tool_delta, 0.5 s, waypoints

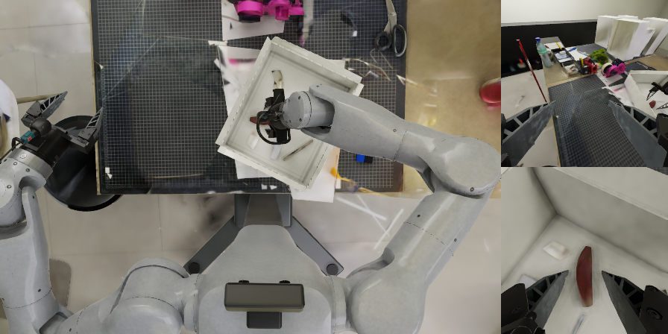R 12 1016 53, -40 92 -2, -7 0 100, 52. L -386 766 72, 33 56 76, 92 0 -40, 83. Camera 1049, -3 100 -8, 100 3 0

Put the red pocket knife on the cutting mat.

R494500514501500500499
